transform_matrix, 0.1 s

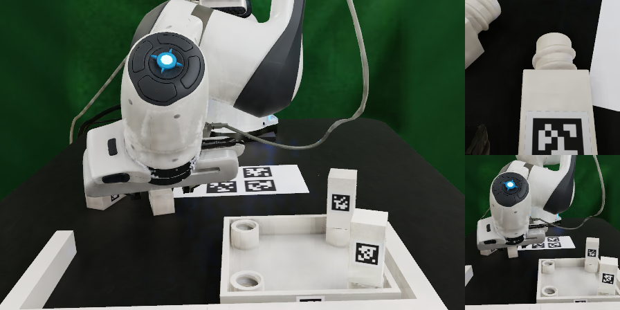R 367 -114 31, -70 -16 -70, -22 98 0, 60. Camera 991 -19 283, -95 1 -31, 2 100 -3
matrix: -0.684 -0.219 -0.696 0.367 -0.155 0.976 -0.155 -0.114 0.713 0.002 -0.701 0.031; gripper: 0.060

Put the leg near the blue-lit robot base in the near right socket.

matrix: -0.692 -0.216 -0.689 0.365 -0.152 0.976 -0.154 -0.115 0.706 -0.002 -0.708 0.021
